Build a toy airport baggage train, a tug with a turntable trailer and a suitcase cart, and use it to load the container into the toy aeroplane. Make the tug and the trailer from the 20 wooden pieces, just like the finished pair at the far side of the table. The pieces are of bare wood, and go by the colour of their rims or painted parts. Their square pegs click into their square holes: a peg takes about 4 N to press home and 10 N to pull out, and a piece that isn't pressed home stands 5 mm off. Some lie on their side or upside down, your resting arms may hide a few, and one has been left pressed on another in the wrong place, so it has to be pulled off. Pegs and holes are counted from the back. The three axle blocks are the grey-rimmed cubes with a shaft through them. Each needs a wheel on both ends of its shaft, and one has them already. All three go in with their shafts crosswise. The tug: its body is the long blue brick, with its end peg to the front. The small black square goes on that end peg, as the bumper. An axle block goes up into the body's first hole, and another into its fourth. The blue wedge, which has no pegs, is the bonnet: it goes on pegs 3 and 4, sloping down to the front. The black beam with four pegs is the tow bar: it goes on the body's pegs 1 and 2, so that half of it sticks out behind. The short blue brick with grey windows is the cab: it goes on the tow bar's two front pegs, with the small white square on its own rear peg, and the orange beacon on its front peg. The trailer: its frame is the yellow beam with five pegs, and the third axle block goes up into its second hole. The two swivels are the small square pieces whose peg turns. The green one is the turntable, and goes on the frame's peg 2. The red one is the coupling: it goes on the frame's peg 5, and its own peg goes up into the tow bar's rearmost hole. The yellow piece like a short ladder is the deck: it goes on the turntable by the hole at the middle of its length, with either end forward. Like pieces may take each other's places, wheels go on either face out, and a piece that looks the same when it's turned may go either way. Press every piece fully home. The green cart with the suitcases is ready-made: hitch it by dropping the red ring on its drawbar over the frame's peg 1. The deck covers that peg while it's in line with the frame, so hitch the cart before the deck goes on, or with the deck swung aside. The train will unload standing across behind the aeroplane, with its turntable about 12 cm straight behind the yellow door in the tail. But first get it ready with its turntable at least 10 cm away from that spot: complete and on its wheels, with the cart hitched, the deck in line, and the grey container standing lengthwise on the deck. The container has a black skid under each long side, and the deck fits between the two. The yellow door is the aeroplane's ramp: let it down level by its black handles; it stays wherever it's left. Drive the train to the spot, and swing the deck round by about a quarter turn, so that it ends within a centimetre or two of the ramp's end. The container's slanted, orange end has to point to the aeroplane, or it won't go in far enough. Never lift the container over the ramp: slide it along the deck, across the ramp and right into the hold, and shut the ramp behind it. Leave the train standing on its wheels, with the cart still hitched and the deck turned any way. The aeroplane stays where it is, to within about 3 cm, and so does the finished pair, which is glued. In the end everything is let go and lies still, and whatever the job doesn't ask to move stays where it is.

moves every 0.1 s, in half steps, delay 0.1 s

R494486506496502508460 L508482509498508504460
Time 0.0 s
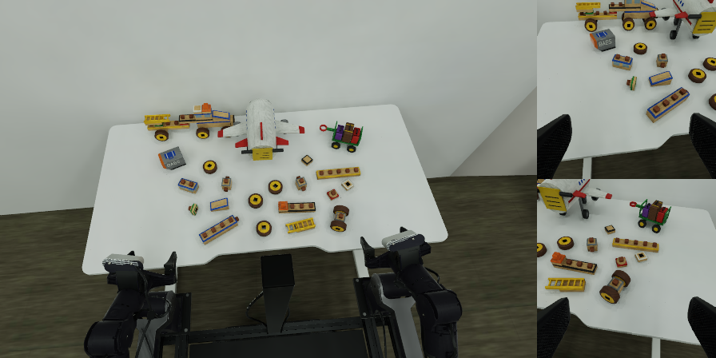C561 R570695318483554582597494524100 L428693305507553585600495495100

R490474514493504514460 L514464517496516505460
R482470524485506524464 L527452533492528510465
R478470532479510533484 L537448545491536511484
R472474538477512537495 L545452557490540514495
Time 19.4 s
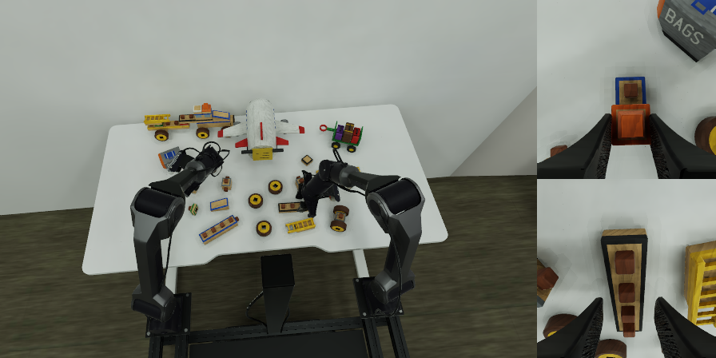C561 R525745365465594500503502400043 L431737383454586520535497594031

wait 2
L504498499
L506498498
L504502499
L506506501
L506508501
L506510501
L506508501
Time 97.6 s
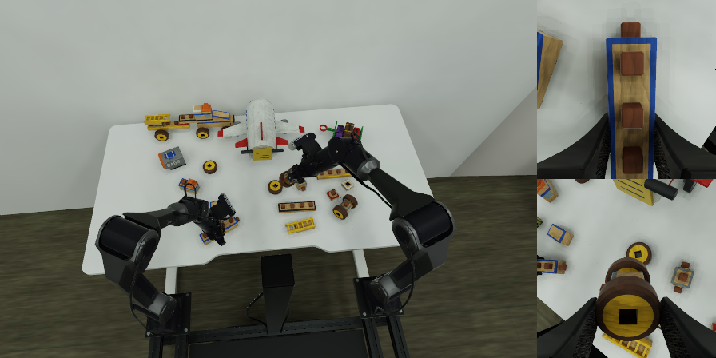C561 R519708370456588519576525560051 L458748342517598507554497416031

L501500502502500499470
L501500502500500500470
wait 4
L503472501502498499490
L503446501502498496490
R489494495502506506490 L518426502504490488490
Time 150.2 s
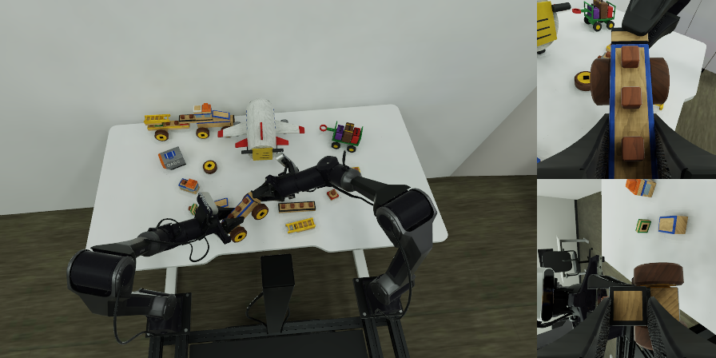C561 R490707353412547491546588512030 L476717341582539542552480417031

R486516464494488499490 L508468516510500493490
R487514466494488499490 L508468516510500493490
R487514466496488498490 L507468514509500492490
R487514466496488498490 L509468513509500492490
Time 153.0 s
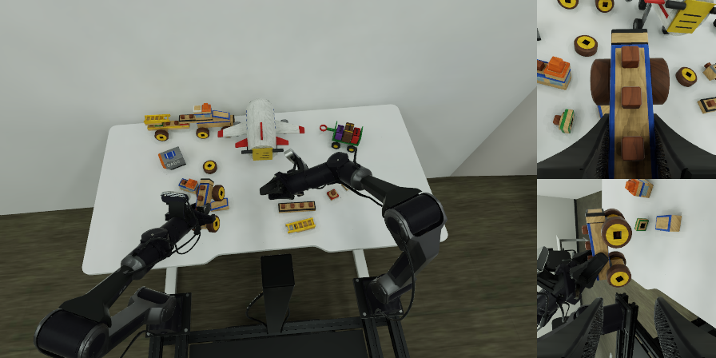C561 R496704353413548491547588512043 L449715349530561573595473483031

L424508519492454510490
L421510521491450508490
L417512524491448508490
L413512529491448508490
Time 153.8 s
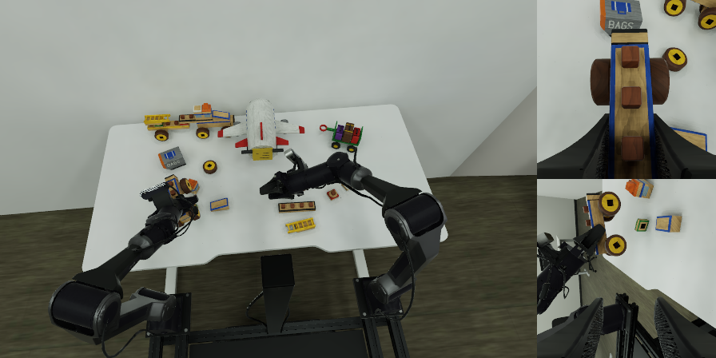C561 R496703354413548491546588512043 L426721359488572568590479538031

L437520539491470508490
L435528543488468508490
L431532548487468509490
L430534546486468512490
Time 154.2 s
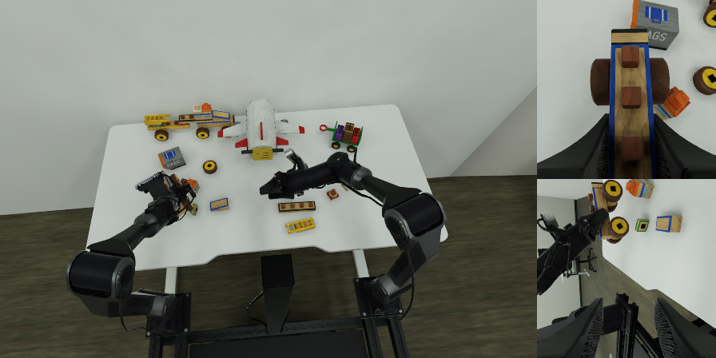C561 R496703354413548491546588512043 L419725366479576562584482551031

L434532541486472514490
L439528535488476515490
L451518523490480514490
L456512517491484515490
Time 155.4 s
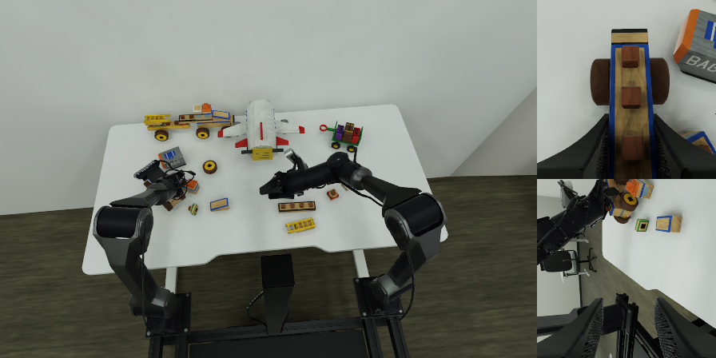C561 R496703354413548491546588512043 L408737378461580546571494570031

L486510493497498507490
L486510490496498508490
L488510489494498506490
L488508489494498506490
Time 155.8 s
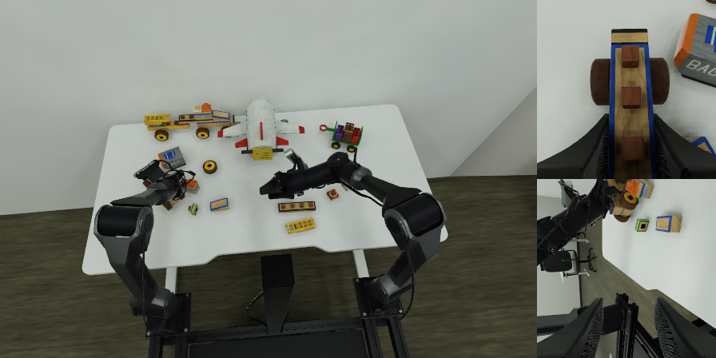C561 R496703354413548491546588512043 L407737379460579547572494570031

L488508489494498506490
L490508488494498506490
L490508488496498505490
L491508489496498505490
L491508489495496503490
L492506488
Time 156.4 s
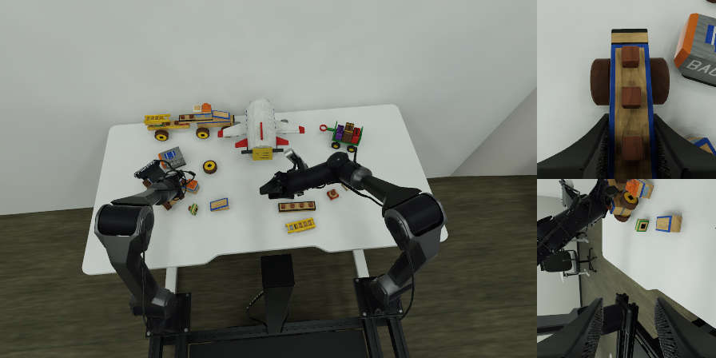C561 R496703354413548491546588512043 L407737379459578547572496569031

L493504490
L494504492
L496504493
L498504494
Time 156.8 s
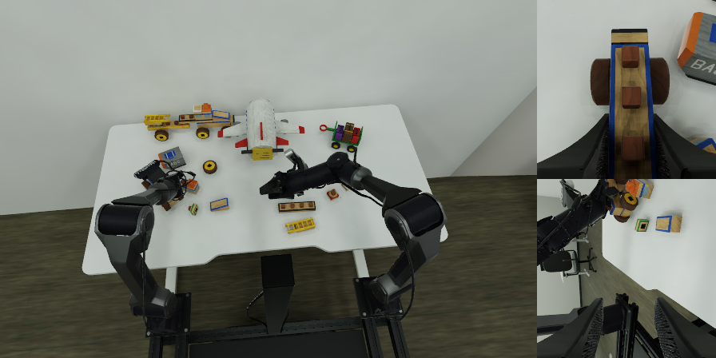C561 R496703354413548491546588512043 L406737378458578546572498569031

L498504494
L499502498500500500514
L499500503500500500513
L499498503497500495511
L504490509496504491500
L504484514490506485500
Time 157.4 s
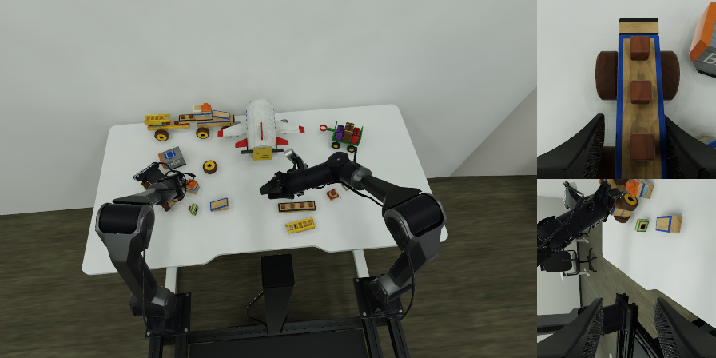C561 R496703354413548491546588512043 L406739376458580542570499571043

L507482517486506478500
L508480519481508474500
L508480519478508471500
L509480518475508469500
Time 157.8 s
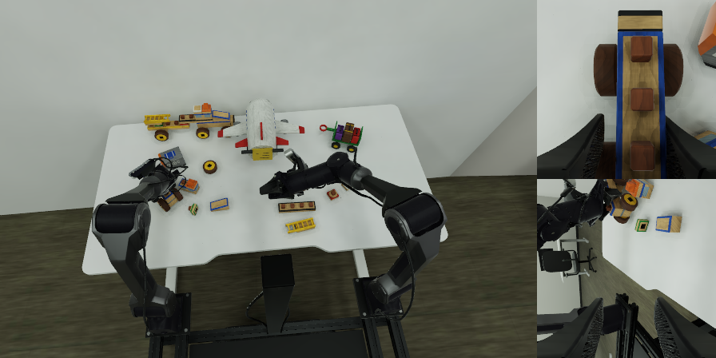C561 R496703354413548491546588512043 L405739376470591530569499573044

L509480518475508466500
L509478518475510466500
L507478517475510466500
L504478517478508471500
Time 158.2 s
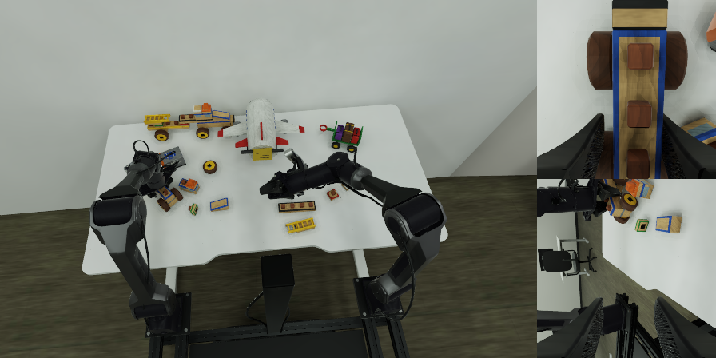C561 R496703354413548491546588512043 L405739377488598514569499573044

L504478517481508474500
L501480516491506487500
L499480517501506494500
L498482518507506500500
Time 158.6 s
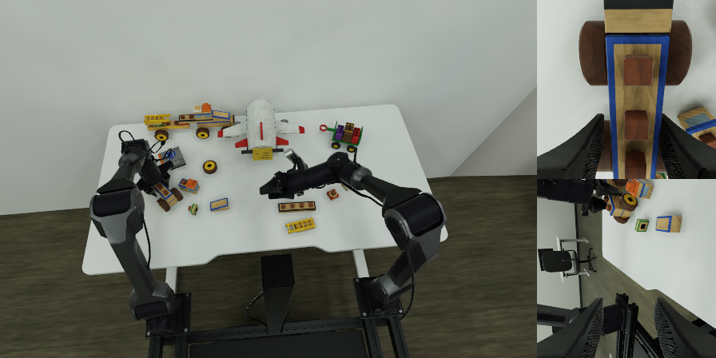C561 R496703354413548491547588512043 L406739377502600500569499573044

L494482521509506503500
L495482522509506503460
L495482522509506503460
L495484518508504504470
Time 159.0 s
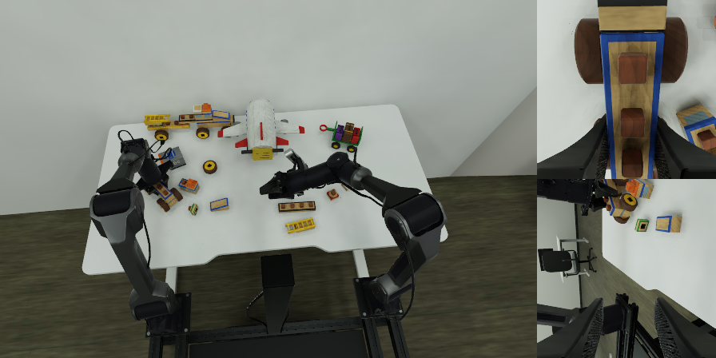C561 R496703354413548491547588512043 L406738377503600500569498572031

L496486515507502503470
L496488512507502503470
L496490508
L496492505
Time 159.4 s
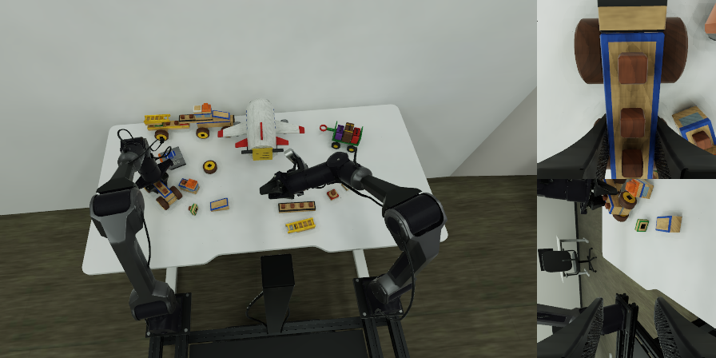C561 R496703354413548491547588512043 L406737378503600501570497571031

L498492504
L498494504
L498494504
hold
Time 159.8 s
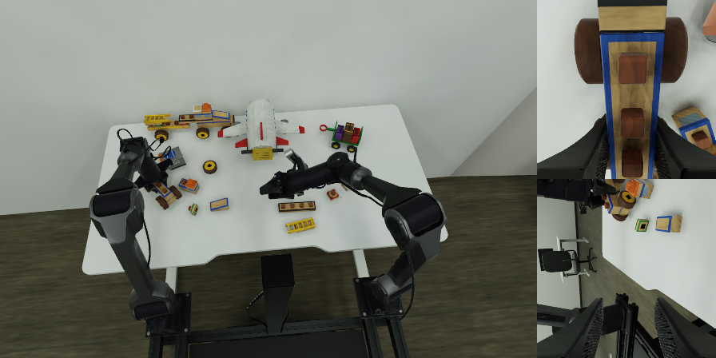C561 R496703354413548491547588512043 L405737379502600502570497571031

hold
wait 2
R525488512507502496500 L504472499501500502490
R549476527513506491500 L508444497504500502490
R548476528513506491500 L509446496
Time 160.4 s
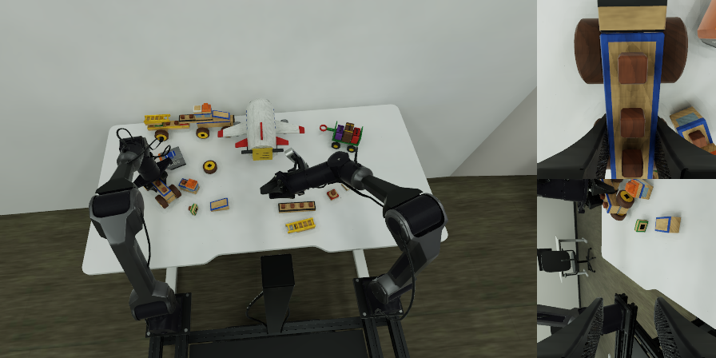C561 R498703354413549492548587514043 L405735379501600504570496571031

R558486529514508488500 L521444484506498506490
R566496531515508483500 L531446475508494509490
R579502536517510479500 L538442467510492512490
R563502530513508484500 L529460471507492510490
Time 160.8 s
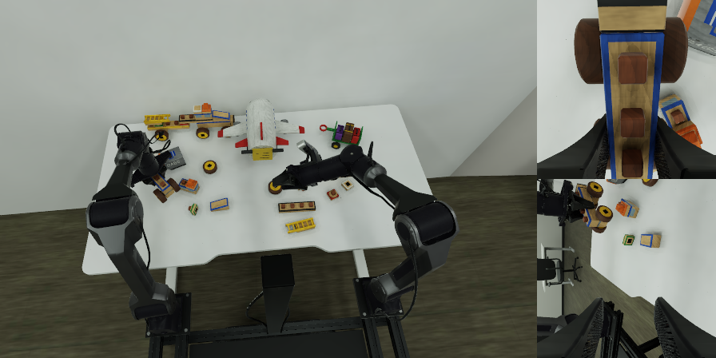C561 R509700360418557502556580521043 L409722378496599512570495571031

R559514528511508483500 L539482465509492511490
R559526528509508482500 L554500455512490514490
R559530528508510480500 L560506453513488516490
R543522517506506487500 L565510457509494511490
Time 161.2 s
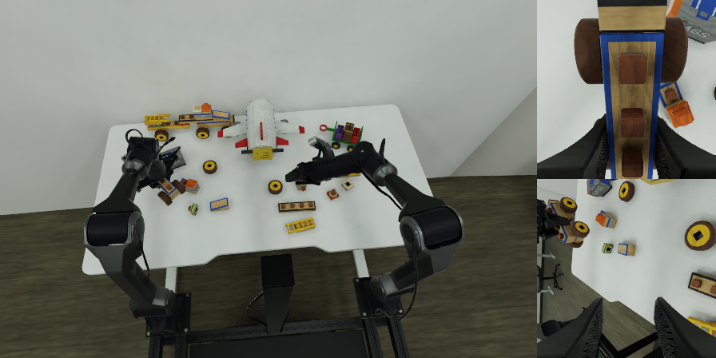C561 R516702364423563508563574523043 L416718372489598517568495573031

R524514508503504493500 L569512459505498504490
R510508501 L573516459503502501490
R507506500 L553514467
R506508498 L555514471499500496490
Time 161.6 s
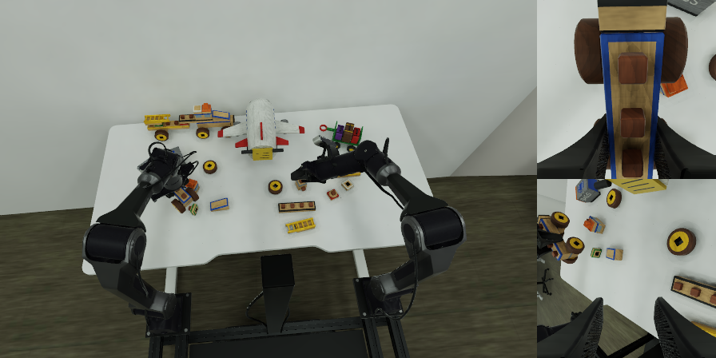C561 R520703366425566511566571523043 L427719366486597521569494572031

R506508498 L564512470497498492490
R506506498 L578512465496496491490
R504504499 L559512470496496493490
L561514469492490491490
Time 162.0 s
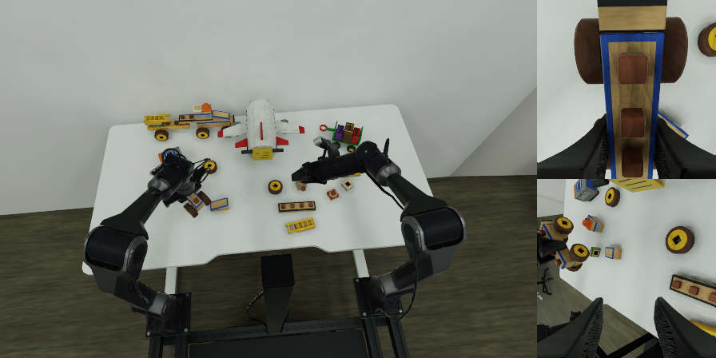C561 R520704366426566511566571523043 L437719362489597522569491572031

L569514466491486489490
L581516463488484486490
L562516471491486489490
L561518472489484491490
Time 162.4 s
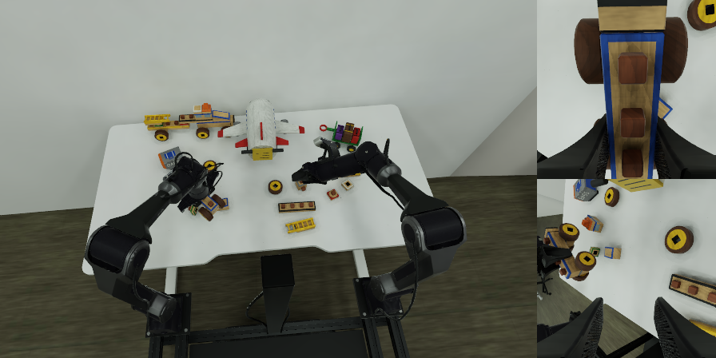C561 R520704366426566511566571523043 L450720358495598521564487576031

L568520469486482490490
L581522466485478488490
L561520472486482493490
L558524469484480494490
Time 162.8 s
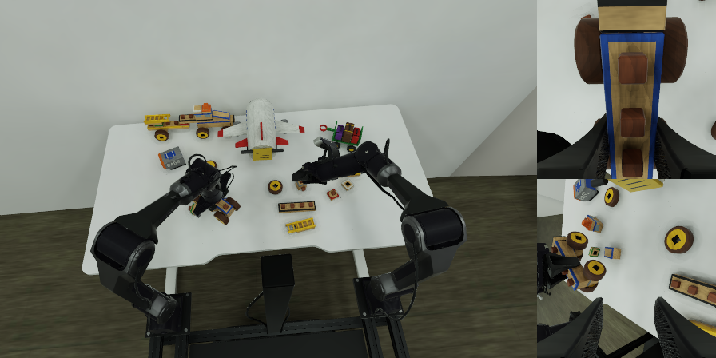C561 R520704366426566511566571523043 L459721356499598518558486580031

L565528464484478494490
L575532458482476491490
L556526465484482494490
L552536466482480495490
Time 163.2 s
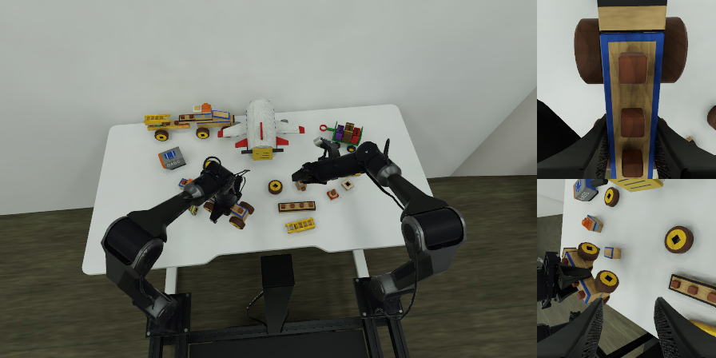C561 R520704366426566511566571523043 L470723352502599513549487586031

L552542466482480498490
L552546466482478498490
L539536472484484498490
L526538478487488499490
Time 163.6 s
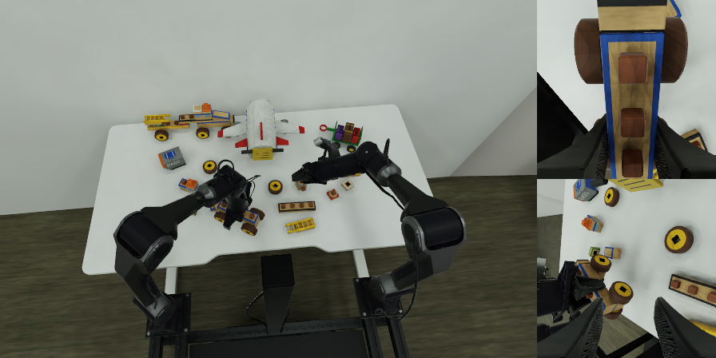C561 R520704366426566511566571523043 L477728348503600507540492591031

L518540483490490499490
L514542486491490501490
L511542483489492502490
L506536479489494502490
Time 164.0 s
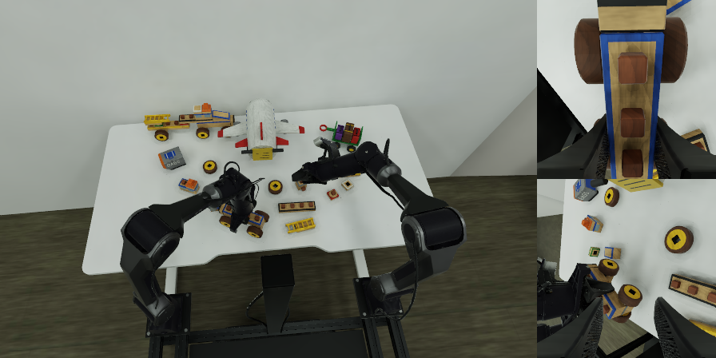C561 R520704366426566511566571523043 L481732348505600505536493593031

L501534480491496504490
L498534482492496503490
L497536485492496503490
L496536486492496503490
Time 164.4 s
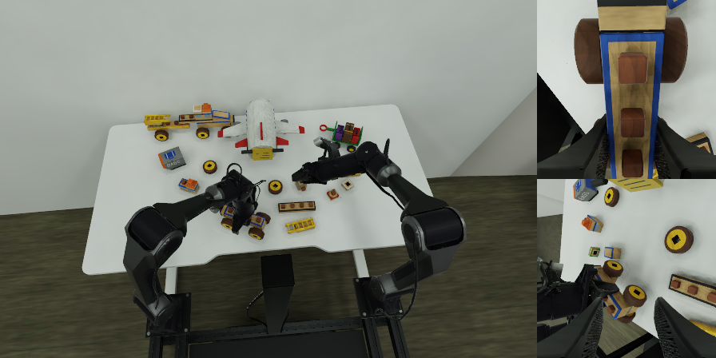C561 R520704366426566511566571523043 L481734347505600505535494593031

L495534484492496503490
L495528484492496503490
L495524484491496504490
L495520484491496504490
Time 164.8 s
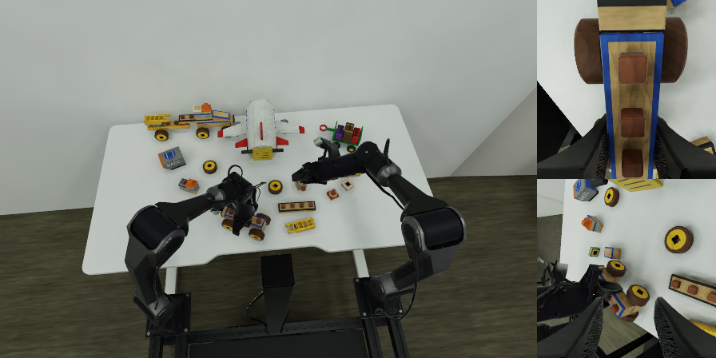C561 R520704366426566511566571523043 L481736347505600505535494593031

L493520486493496504490
L494518487493496504490
L494518487492496503490
L494514487493498504490
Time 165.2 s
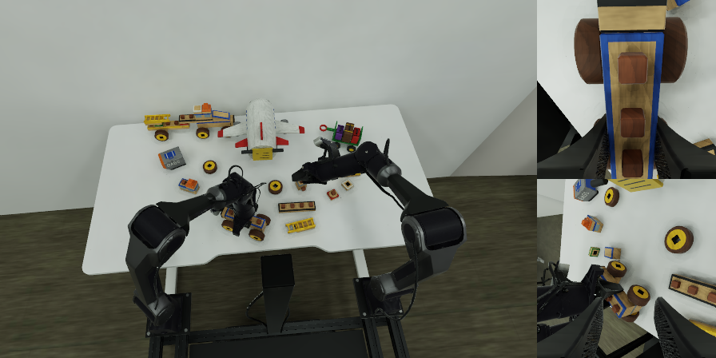C561 R520704366426566511566571523043 L481737347505600504534495594031

L496510491
L498506494
L498504494
L497504495
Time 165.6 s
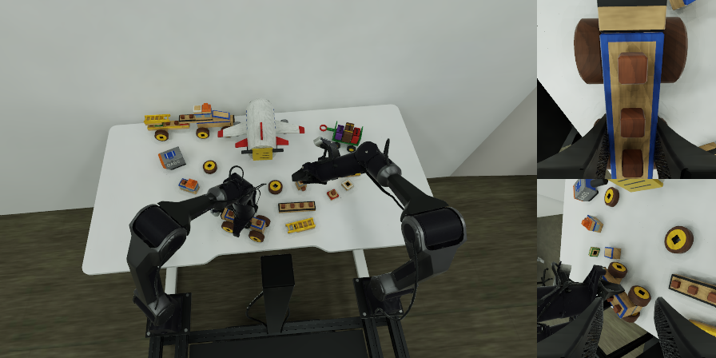C561 R520704366426566511566571523043 L481738346504600503534496594031

L497504495
L498504494
L499504496
L498504497
L498504497
L498504497
L498502497
L498502497
L498502497
L498502497
L498502497
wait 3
R498502497504492495500 L499502498500500500514
R494504492508484490500 L500500500500500500513
R492516491515474483507 L500476500500502500510
R489524491520466480507 L504442507505502497500
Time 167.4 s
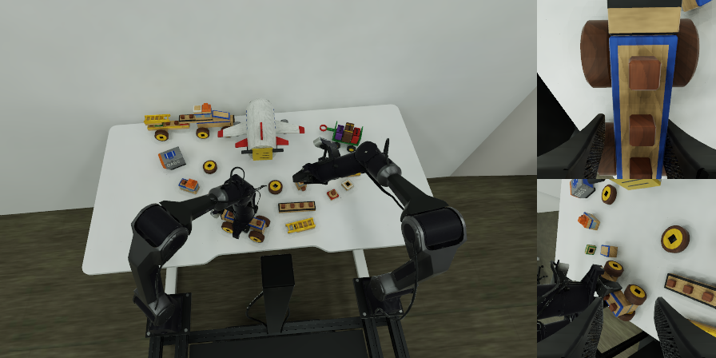C561 R521705365428568510568568527044 L480740345502600500533499594043

R487532492521462477500 L496416519510500493500
R488534493519462478500 L490398533516498487500
R491526497513472484500 L492414534516498487500
R492524498512474485500 L476428547518496488500
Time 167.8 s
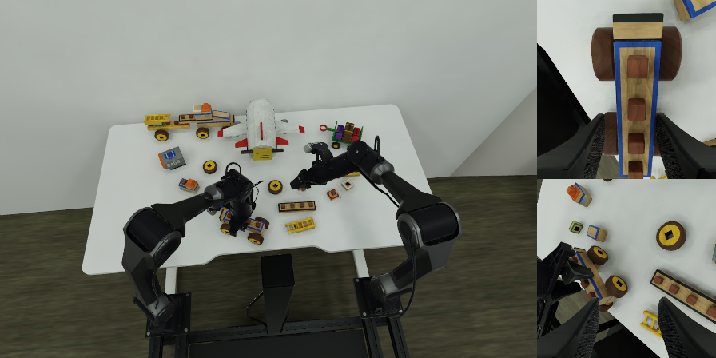C561 R520710363436576503568555548049 L478730345502600500532499595043

R492524498512474485500 L461434557520494487500
R492524498512474485500 L458436559522494486500
R492526498513474484500 L448444563523492487500
R492528498514472486500 L442452565524492489500
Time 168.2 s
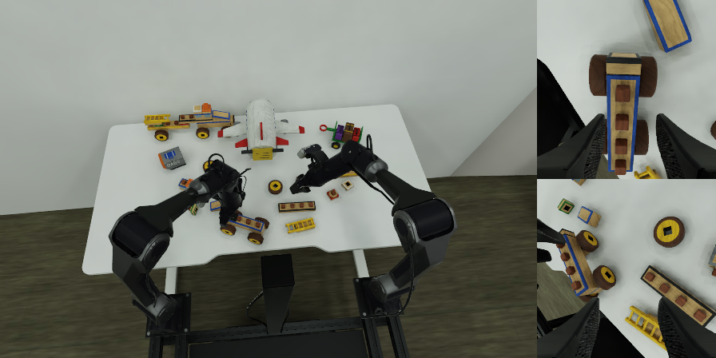C561 R520714362441581500565548559049 L471725350504600504527495596043

R491526501514474486500 L444460561522494490500
R491528501515468483500 L443478559522494493500
R491532501517464482500 L443494559522494493500
R491536501518460481500 L463492549520496494500
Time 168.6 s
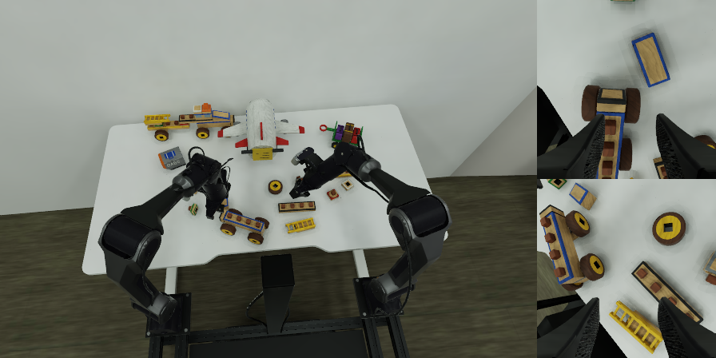C561 R520718361448586498559537572049 L461723356505600508522491597043

R492538503518458481500 L484484537518500495500
R491536504518458481500 L500478529516502495500
R491536504518458481500 L502478525516504495500
R489536505518458481500 L502478525516504495500
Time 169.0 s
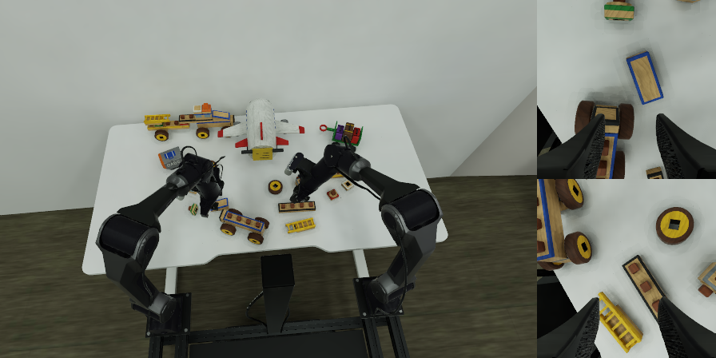C561 R520724361459591495544524587049 L457725358506599510519489598043

R490536507517458479500 L502478525516502495500
R490536507517458482500 L503480519512502497500
R488536508517456482500 L502484513508500497500
R488536508515458483500 L501490509
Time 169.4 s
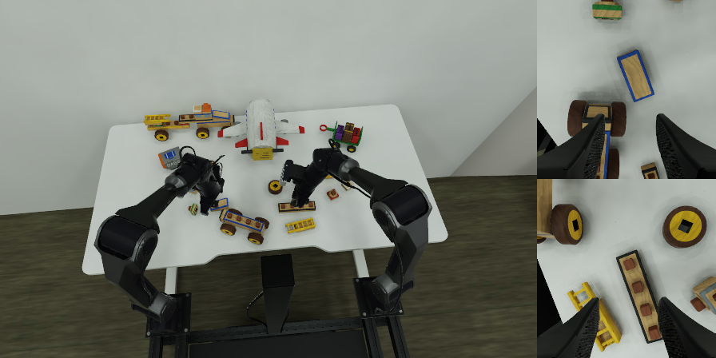C561 R520730361470595495524512596049 L457723360507599514520484597043

R487534509513462484500 L500492507
R487528506511470488500 L502494506
R489522505509478492500 L501496504
R489520505507482493500
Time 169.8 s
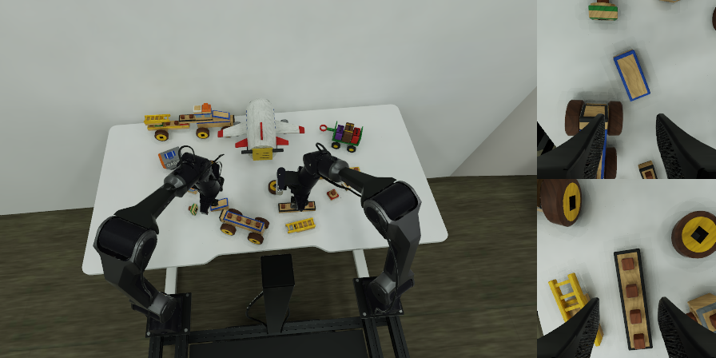C561 R519736362479598496505505600049 L457722361508598516520483596043

R487518506506484494500
R486520504504486495500
R488520503504486495500
R488516503505488497500
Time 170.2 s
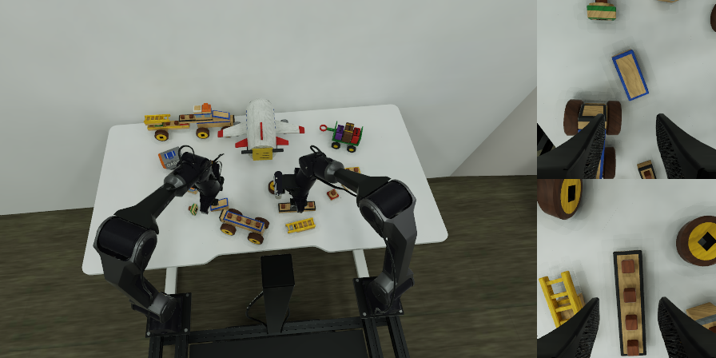C561 R519739362482598497497503600049 L457722361508598516520483596043

R491508504503492498500
R491504504
R491502501
R491502501
